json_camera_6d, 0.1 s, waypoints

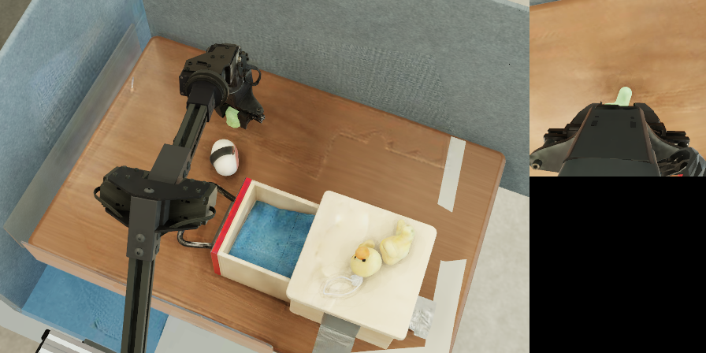R -43 -90 970, 3 38 93, 85 47 -22, 29. Camera 871, 0 -44 -90
{"arm": {"position": [-0.043, -0.090, 0.970], "rotation": [0.518, -0.797, 0.309, 0.855, 0.472, -0.217], "gripper": 0.029}}

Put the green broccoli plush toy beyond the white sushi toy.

{"arm": {"position": [-0.036, -0.086, 0.984], "rotation": [0.521, -0.799, 0.300, 0.853, 0.480, -0.206], "gripper": 0.000}}
